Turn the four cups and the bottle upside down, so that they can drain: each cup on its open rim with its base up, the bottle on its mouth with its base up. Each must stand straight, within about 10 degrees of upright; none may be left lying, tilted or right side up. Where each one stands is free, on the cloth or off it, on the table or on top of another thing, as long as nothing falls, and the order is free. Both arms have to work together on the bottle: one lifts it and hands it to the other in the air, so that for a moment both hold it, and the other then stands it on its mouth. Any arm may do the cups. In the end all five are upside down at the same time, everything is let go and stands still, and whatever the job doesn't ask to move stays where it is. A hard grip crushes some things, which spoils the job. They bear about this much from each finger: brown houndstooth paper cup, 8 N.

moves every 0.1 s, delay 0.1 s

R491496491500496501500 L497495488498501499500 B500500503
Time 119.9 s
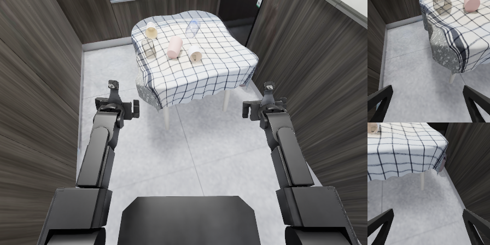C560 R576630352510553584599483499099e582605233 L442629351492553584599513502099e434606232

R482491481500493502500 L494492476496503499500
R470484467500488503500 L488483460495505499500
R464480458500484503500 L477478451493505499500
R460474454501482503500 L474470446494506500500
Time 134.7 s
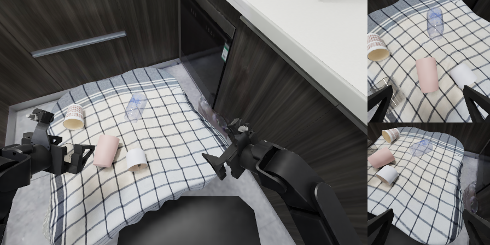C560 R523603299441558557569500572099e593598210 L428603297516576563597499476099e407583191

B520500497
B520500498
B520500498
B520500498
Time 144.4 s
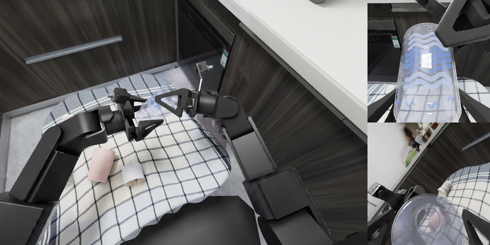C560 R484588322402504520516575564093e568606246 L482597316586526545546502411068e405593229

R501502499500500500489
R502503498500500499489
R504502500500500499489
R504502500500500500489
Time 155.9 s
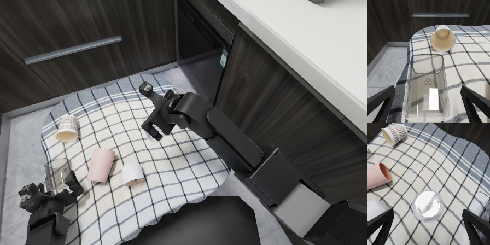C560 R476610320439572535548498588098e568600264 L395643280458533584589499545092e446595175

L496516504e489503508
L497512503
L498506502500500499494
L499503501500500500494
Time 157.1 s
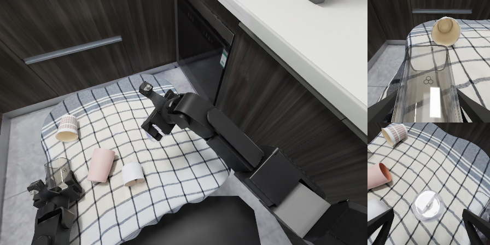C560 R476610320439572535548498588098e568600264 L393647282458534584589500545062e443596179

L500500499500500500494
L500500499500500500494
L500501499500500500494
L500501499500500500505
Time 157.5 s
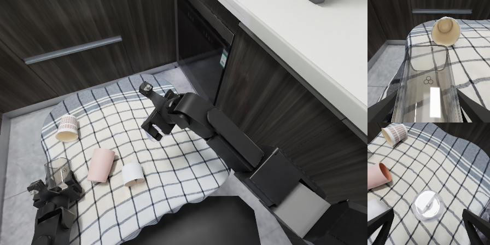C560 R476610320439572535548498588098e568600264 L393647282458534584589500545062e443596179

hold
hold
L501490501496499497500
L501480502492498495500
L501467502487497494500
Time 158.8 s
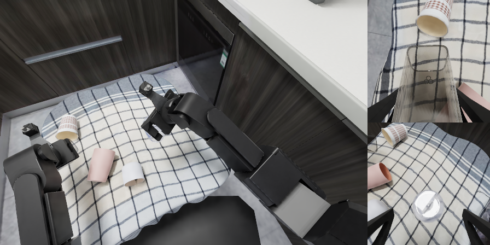C560 R476610320439572535548498588098e569600264 L405629297478593530580500560062e429601210

L515499540481495485500
L503505525471501492500e348394594
L505508527468497490500e412408606
L506508531470495488500e463432598
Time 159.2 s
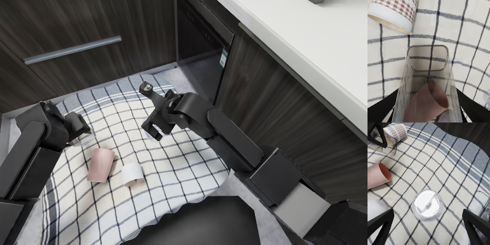C560 R475610320439572535548498588098e569600264 L416629312506600506576492564062e396583237

L501509534475494489500
L499513529482493491500
L502517523485494491500
L508520516490496493500
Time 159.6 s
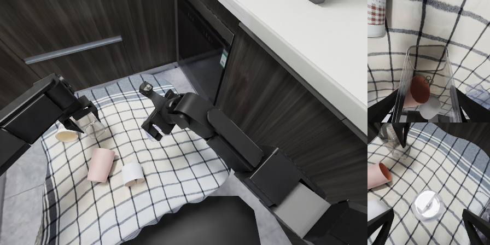C560 R476610321439572535548498588098e569600264 L417632322524594478571498570062e391567264

L508518515494497496500
L506517509497498497500e511497517
L505515507e507494515
L500509505
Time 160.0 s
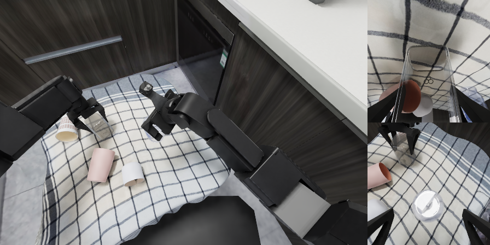C560 R476610321439572535548498588098e569600264 L419639325528592473570499572062e395566271

L502507505
L505504504
L508502504e504498507
L509500504e503497507
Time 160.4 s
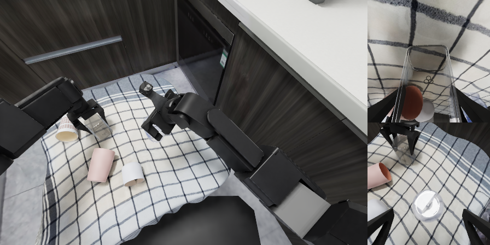C560 R476610320439572535548498588098e569600264 L419641326530592474569499572062e395565272

L504500503
L502500503
L503500503
L502500502
L502500502
L502500502
L502500502
L502500502
L502501501
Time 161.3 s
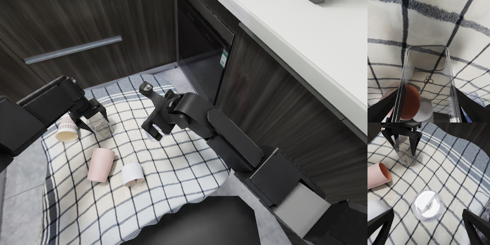C560 R476610321439572535548498588098e569600264 L420641327529592473570499572062e396564273

hold
hold
hold
L500501500500500500533
L500500500500500500533
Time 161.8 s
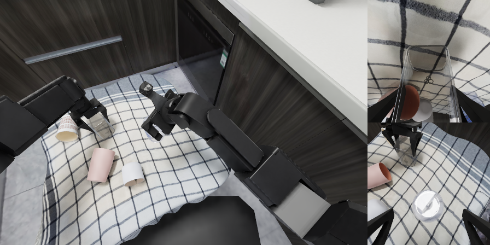C560 R476610321439572535548498588098e569600264 L420641327529592473570499572072e396564274

L500500500500500500522
hold
hold
hold
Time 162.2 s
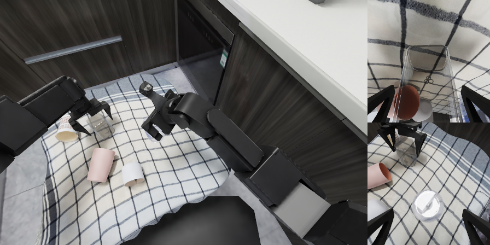C560 R476610321439572535548498588098e569600264 L420641327529592473570499572093e396563274

hold
L498488501
L496475503
L491456508502506501500
L482444510504509503500e477455505
L458459510505514505500e475454501
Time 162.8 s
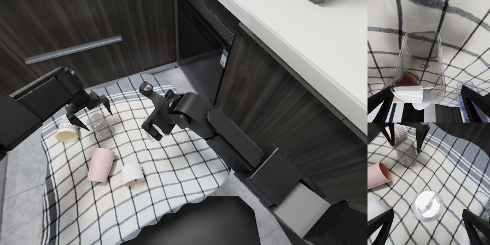C560 R476610321439572535548498588098e569600264 L421627329529591471574498568093e393557275

L438479508505520506500
L426498502503516506500
L419504499503514506500
L428507500503512505500e492481499
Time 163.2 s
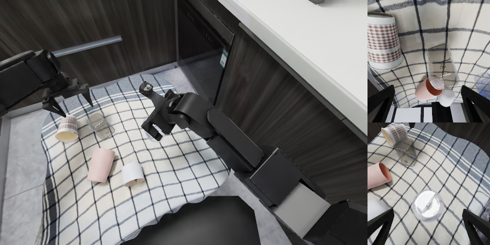C560 R476610321439572535548498588098e569600264 L399623333515595472592497538093e387546276

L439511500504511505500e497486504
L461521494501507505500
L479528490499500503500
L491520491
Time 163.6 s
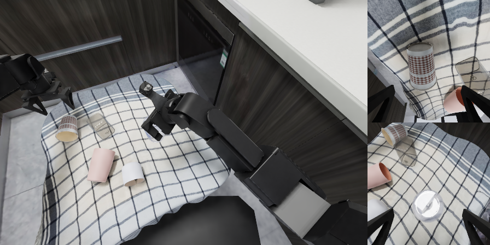C560 R476610321439572535548498588098e569600264 L383627335508597478596499527093e387543277

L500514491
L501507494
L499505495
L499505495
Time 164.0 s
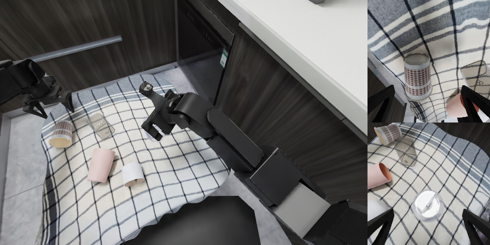C560 R476610321439572535548498588098e569600264 L384630334508597476596499528093e387544277

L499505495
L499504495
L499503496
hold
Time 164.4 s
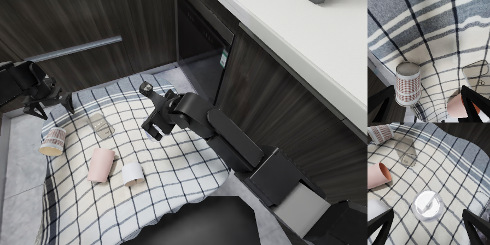C560 R476610321439572535548498588098e569600264 L384631333507597475596500527093e387545277

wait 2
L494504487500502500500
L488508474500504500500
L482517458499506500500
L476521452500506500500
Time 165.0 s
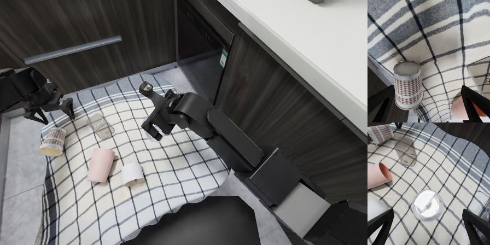C560 R476610321439572535548498588098e568600264 L381635325506597475598500521093e384546272

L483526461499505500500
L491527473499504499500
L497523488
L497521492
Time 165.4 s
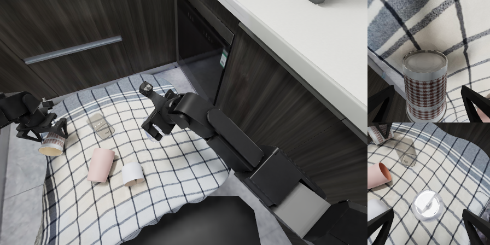C560 R476610321439572535548498588098e569600264 L375645313504597475599499515093e381548266

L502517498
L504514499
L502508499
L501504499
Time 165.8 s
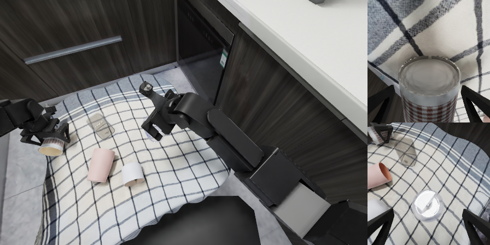C560 R476610321439572535548498588098e569600264 L376649312505597475599499515093e383550266

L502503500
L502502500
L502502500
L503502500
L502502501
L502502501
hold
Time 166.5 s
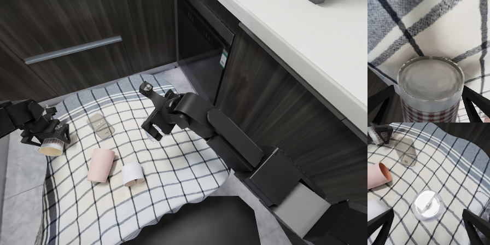C560 R476610321439572535548498588098e569600264 L376650312505597475599499515093e383551267

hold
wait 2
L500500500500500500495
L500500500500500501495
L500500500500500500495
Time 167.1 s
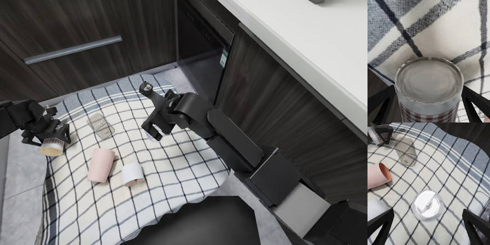C560 R476610321439572535548498588098e569600264 L376650312505597475599500516089e383551267

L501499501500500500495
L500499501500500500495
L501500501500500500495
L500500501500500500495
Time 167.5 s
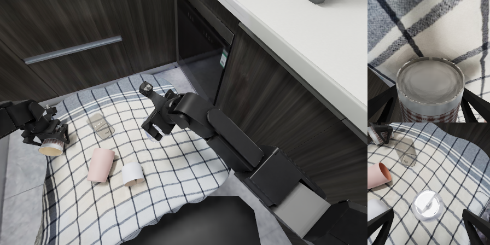C560 R476610321439572535548498588098e569600264 L376650312505597475599500516083e383551267

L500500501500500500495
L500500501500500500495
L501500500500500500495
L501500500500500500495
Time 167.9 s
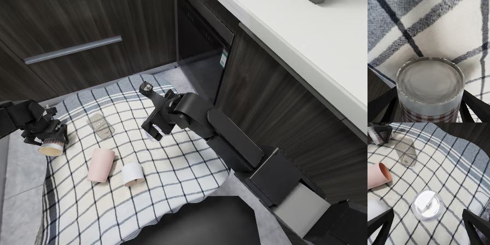C560 R476610321439572535548498588098e569600264 L376650312504597474599500516075e383551267

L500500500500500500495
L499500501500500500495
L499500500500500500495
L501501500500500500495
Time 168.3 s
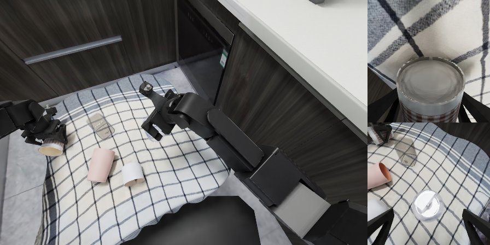C560 R476610321439572535548498588098e569600264 L376650312505597474599500516067e383551267

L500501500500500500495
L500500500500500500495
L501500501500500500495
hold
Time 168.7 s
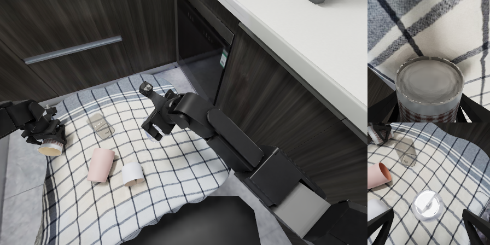C560 R476610321439572535548498588098e569600264 L376650312505597474599500516061e383551267

hold
hold
L500501500500500500495
L500501500500500500509
hold
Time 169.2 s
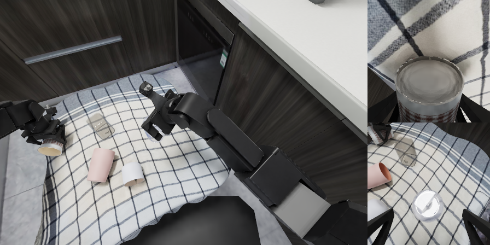C560 R476610321439572535548498588098e569600264 L376650312505597474599500516060e383551267

hold
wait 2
L501495500505500501500
L501488501509501501500
L501484498515503501500
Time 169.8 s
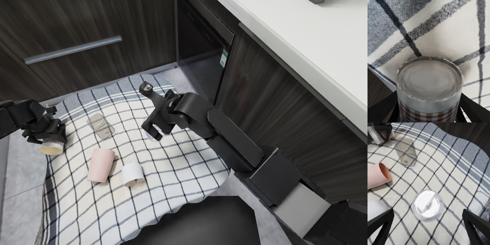C560 R476610321439572535548498588098e569600264 L378649314504598480599499515061e381549264

L492483495520501503500
L494482492522502503500
L500481494523503502500
L506482496524504501500
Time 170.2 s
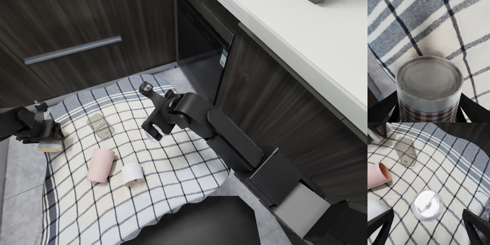C560 R476610321439572535548498588098e569600264 L376645315499600510599500514061e375544254

L507483498524503502500
L507485498523502502500
L510486499524502501500
L509487499524502501500
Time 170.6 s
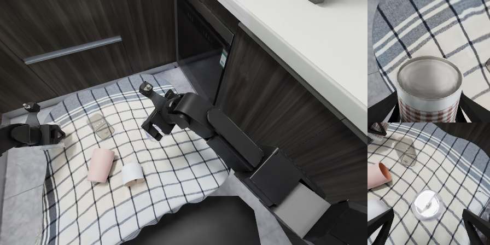C560 R476610321439572535548498588098e569600264 L381639318497586551600498509061e371540244

L507489498523502502500
L506490501523502502500e499508485
L507491502523502502500e501513486
L508496502523501501500
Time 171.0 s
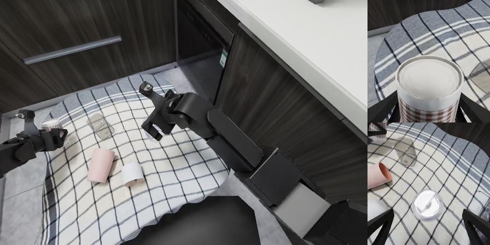C560 R476610320439572535548498588098e569600264 L383634319496561579600499506061e371543239

L516502504524502500500
L512508503523501500500
L503513501521500501500
L496513500516500502500
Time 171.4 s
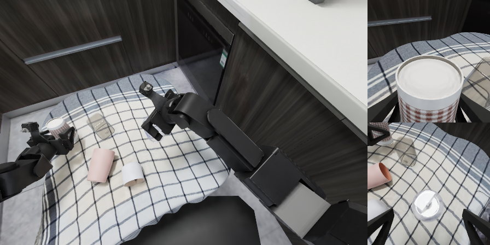C560 R476610321439572535548498588098e569600264 L391633322500532595600496501061e373552238

L492513499513499502500
L490512499509499502500
L491517499503499502500
L493515499
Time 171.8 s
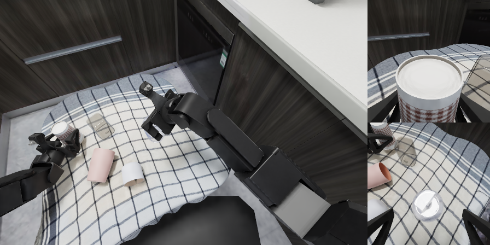C560 R476610321439572535548498588098e569600264 L392639322501515599600496500061e378563238

L493513499
L494509499
L495507500
L496504501
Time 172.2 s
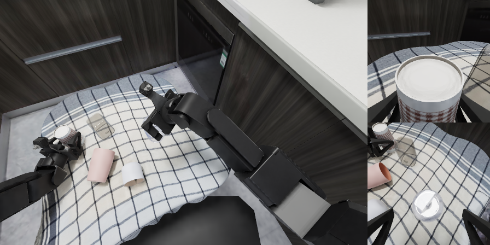C560 R476610321439572535548498588098e569600264 L391642321500514599600496500061e380566239

L496504501
L496504500
L496503500
L496503500
L496503500
L496503500
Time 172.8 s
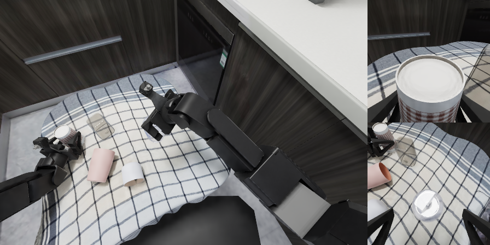C560 R476610321439572535548498588098e569600264 L391642322500514599600496500061e381566239

L497503499
L497503499
L497503498
L497503498
L497503498
L497503498
L497503498500499501534
L497503499500499501534
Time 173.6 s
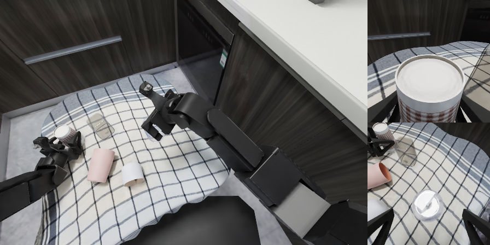C560 R476610321439572535548498588098e569600264 L390643322499514599600497501073e381566239

L500500500500500500521
L502498500
L502498500
L500498500
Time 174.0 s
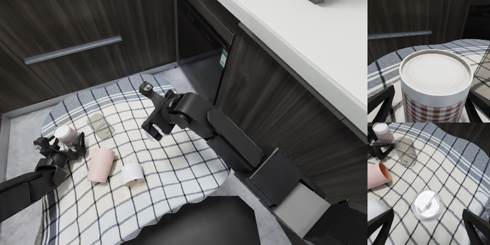C560 R476610321439572535548498588098e569600264 L390644322499515599600498502093e381566239

L500498500
L501489492
L501480484
L501470470499501499500
L500464463498501500500
